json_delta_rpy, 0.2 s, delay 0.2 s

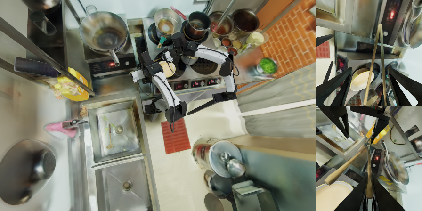R 305 263 549, -2 88 -47, 72 34 61, 8. L 226 367 532, 45 12 -88, 85 26 47, 79. Camera -185 423 1288, 21 -13 -97, -19 -98 9

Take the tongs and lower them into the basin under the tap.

{"right": {"position": {"x": 0.2, "y": -0.1, "z": -1.6}, "rotation": {"roll": 0.0, "pitch": 0.0, "yaw": 0.2}, "grip": 0.00}, "left": {"position": {"x": 0.5, "y": -0.7, "z": -0.2}, "rotation": {"roll": 0.1, "pitch": 0.1, "yaw": -0.2}}}
